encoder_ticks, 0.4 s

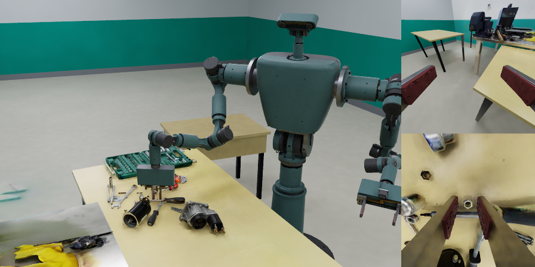R joints 146 -112 118 70 -37 -109 -43, 514 -432 17, 0 0 -100, -42 91 0, 22. L joints -62 -92 107 -139 29 33 -18, 515 417 180, 96 -1 -26, -1 -100 0, 86. Base. Camera 1751 479 862, -82 -46 -34, -49 87 0
3704,778,3388,2847,1629,804,1564,22,1344,1004,3267,468,2378,2424,1848,86,0,0,2048

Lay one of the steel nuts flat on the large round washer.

3702,778,3388,2843,1631,811,1565,21,1344,1004,3267,468,2378,2424,1848,86,0,0,2048
